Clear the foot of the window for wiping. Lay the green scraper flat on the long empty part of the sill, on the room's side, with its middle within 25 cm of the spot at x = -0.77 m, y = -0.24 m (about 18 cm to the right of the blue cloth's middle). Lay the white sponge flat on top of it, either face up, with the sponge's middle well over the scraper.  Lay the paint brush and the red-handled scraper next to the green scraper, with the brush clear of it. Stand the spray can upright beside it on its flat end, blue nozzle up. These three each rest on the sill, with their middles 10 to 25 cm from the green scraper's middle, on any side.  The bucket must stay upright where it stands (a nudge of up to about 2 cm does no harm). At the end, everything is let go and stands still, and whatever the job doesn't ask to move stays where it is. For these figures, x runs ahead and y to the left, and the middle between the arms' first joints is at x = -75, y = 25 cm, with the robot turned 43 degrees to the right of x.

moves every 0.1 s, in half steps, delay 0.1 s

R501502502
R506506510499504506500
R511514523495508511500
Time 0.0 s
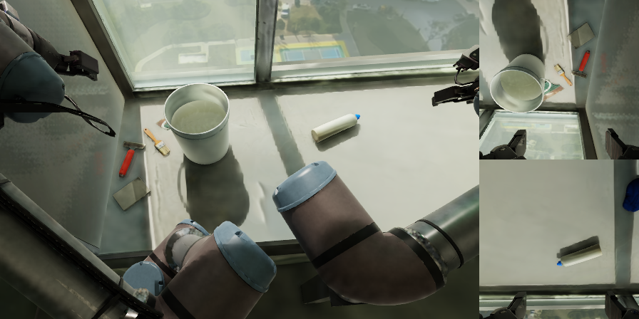C561 R635654377496589546400498495087 L409615363496588548400501490088

R517524539491514518500
R525534558488520526500
R529548575484526533500
R533566592478532538500
R533584611474536541500
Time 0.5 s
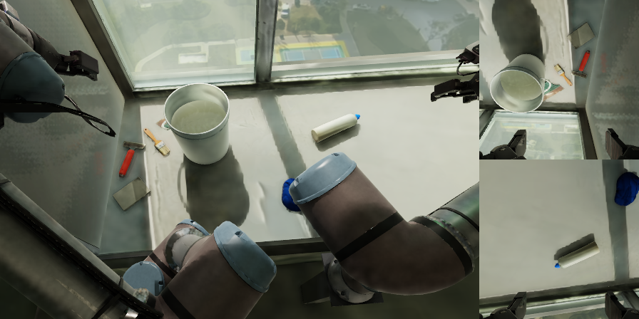C561 R638659385489590541401486505087 L409615363496588548400501490088

R529604626467540543500
R522626639462544546500
R511648651456546547500
R499670658450550545500
R485690663445550542500
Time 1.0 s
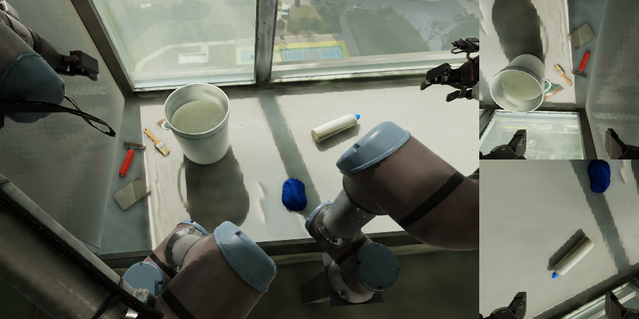C561 R641677404474593528411466530087 L409615363496588548400501490088

R469708663442552537500
R470666624455540526500
R457676619451538523500
R444688612450538519500
R430712613444540517500
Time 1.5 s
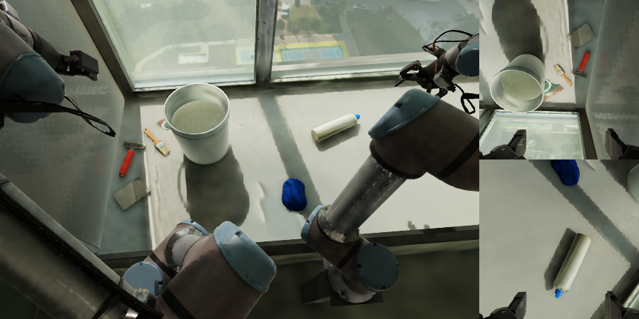C561 R637704425463592510428464559087 L409615363496588548400501490088

R442672589455532514500
R431682582454532512500
R422686574453532507500
R413696570450532504500
R407700562450532502500
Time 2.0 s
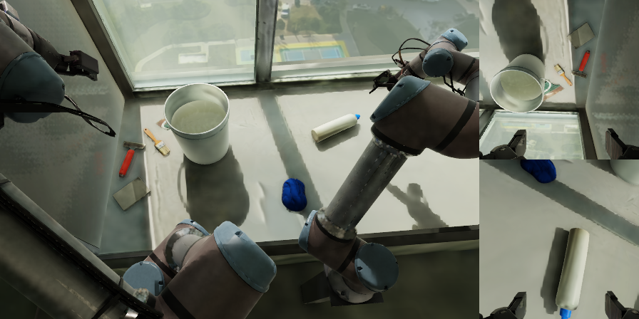C561 R627733439457590494442478578087 L409615363496588548400501490088

R407690552452528501500
R416668539459524498500
R429638528466520498500
R448602518476514498500
R466566512484510498500
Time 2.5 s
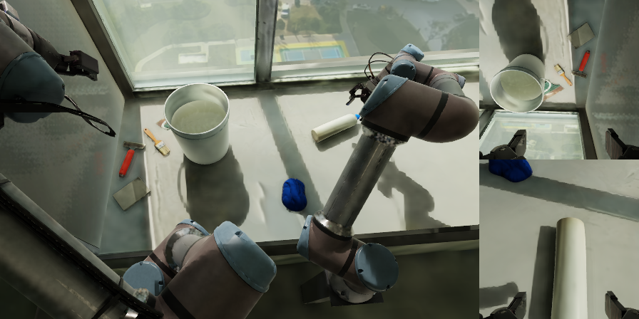C561 R615756445455587481452495588087 L409615363496588548400501490088

R480540507492506500500
R489522503
R495510503
R498506501
hold
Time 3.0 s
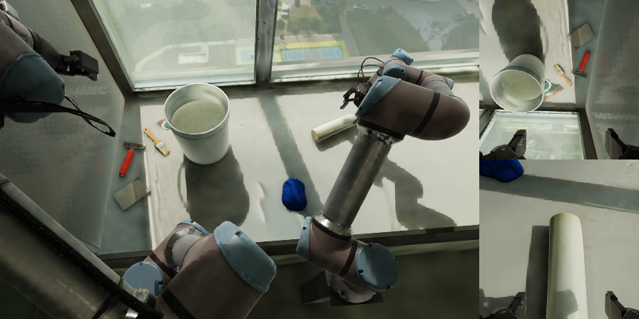C561 R612762446455586478455500590087 L409615363496588548400501490088

hold
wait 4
R496508501500496500500
R489516502500492500500
R484524500500490500500
R480532499499490498500
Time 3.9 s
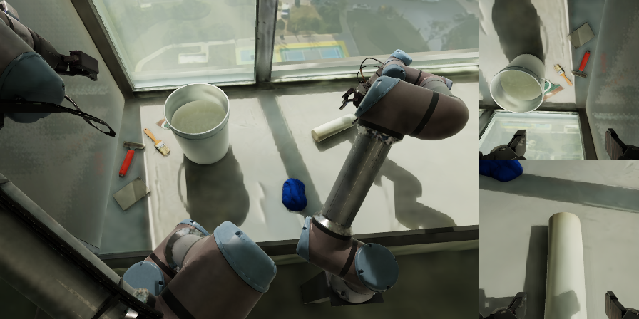C561 R611764446455586477454500589087 L409615363496588548400501490088

R478534497499492498500
R481536493
R485530492
R486530490
R486528490
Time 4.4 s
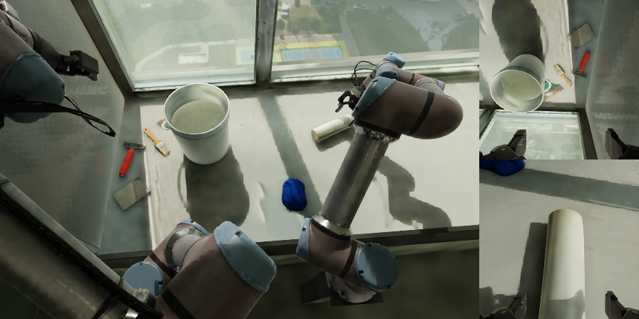C561 R608769446457587475451500587087 L409615363496588548400501490088

R488526491
R488526491
R488524491
R488522491
R490520491
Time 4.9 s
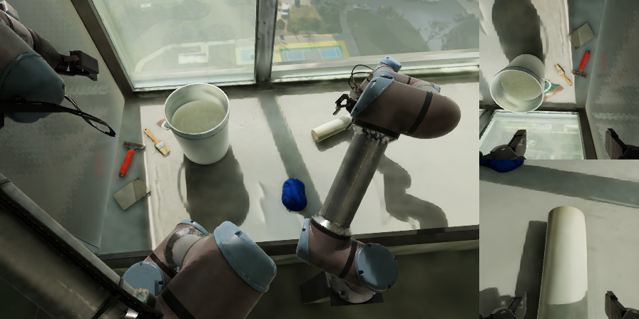C561 R606772445457587475451500587087 L409615363496588548400501490088

R490520491
R489518493
R491516494
R491514494
R495510495
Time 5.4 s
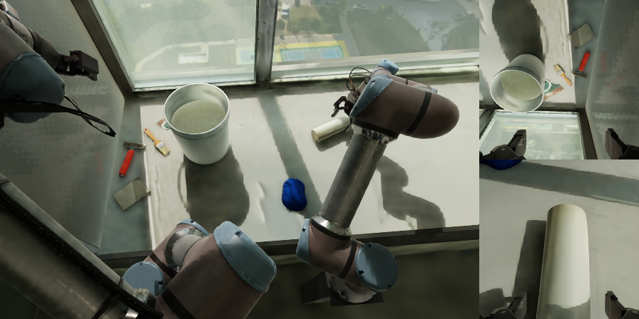C561 R605775444457587475451500587087 L409615363496588548400501490088

R497508495
R497504497500500502460
R499504498500500502460
R499502498500500502460
hold
